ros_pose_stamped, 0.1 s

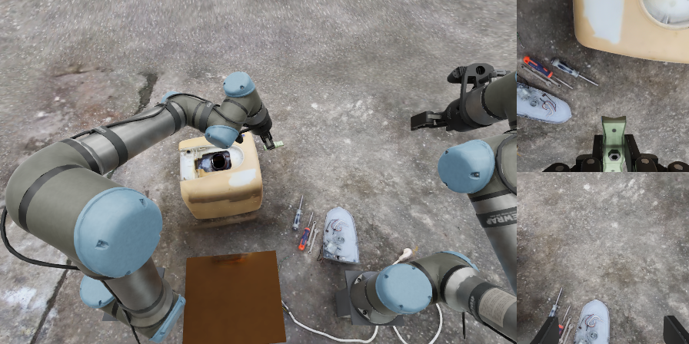R 367 -455 706, 46 -2 -89, -1 -100 1, 88. L 470 -46 483, 10 -30 -95, 94 33 0, 22. Camera -109 -5 1257, 51 0 -86, 2 -100 1
right_pose: {position: {x: 0.3673, y: -0.4547, z: 0.7060}, orientation: {x: 0.972, y: -0.003, z: 0.236, w: 0.008}}
right_gripper: {position: 0.0876}
left_pose: {position: {x: 0.4705, y: -0.0456, z: 0.4832}, orientation: {x: 0.570, y: 0.806, z: -0.092, w: 0.129}}
left_gripper: {position: 0.0217}

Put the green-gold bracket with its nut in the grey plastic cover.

left_pose: {position: {x: 0.4674, y: -0.0647, z: 0.4926}, orientation: {x: 0.617, y: 0.771, z: -0.099, w: 0.123}}
left_gripper: {position: 0.0000}
